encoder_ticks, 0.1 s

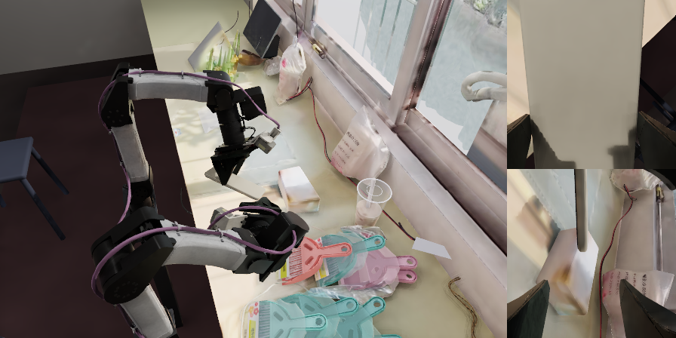R joints 12 85 44 -2 -74 -109, 300 -6 168, -2 98 -18, 39 17 90, 50. L joints -6 89 79 -72 30 24, 261 129 169, 8 -51 -86, -56 -73 39, 72. Camera 107 -616 903, 20 70 -68, 96 -29 -1
2189,3018,2549,2028,1201,810,50,1976,3061,2951,1234,2388,2324,72

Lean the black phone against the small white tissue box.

2189,3018,2549,2028,1201,810,50,1975,3048,2957,1233,2396,2323,31
